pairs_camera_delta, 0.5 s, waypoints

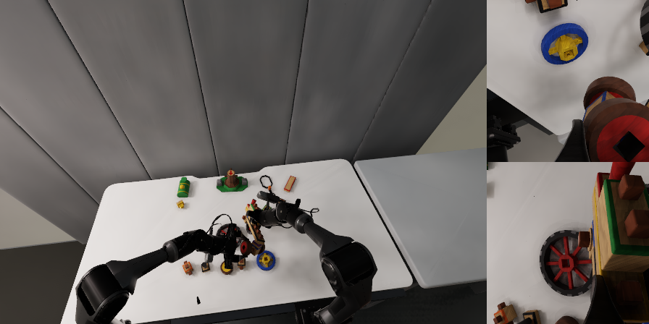R 50 232 929, -41 31 86, 89 35 30, 31. L 3 306 833, 66 35 67, 8 -91 40, 51. Camera 1007, -3 -65 -76

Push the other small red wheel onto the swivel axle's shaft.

R: position x=+0 y=+0 z=+0 rotation rx=+0.2 ry=-0.2 rz=-0.4 grip=-31 | L: position x=+2 y=+1 z=+1 rotation rx=-0.1 ry=-0.1 rz=-0.2 grip=-40
